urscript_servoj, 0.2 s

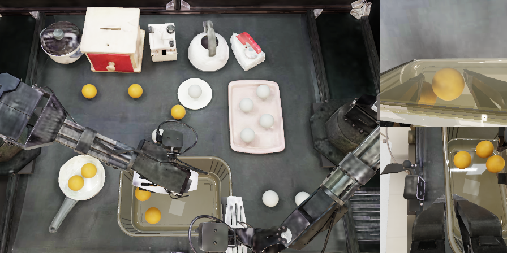R joints 46 13 16 -55 44 80, -261 -43 125, 6 71 -70, 100 -1 8, 7. L joints -19 37 -11 7 84 -108, -123 56 30, 22 26 -94, -4 -96 -28, 48. Camera -294 -12 867, 35 -2 -93, -3 -100 1
servoj([0.7979, 0.2327, 0.2804, -0.9684, 0.7625, 1.3987]) # right
rq_move(231) # right
servoj([-0.3307, 0.6461, -0.1960, 0.1275, 1.4728, -1.8913]) # left
rq_move(87) # left

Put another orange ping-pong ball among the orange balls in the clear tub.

servoj([0.7973, 0.2337, 0.2840, -0.9671, 0.7623, 1.4002]) # right
rq_move(255) # right
servoj([-0.3323, 0.6107, -0.2239, 0.1221, 1.5231, -1.8820]) # left
rq_move(83) # left
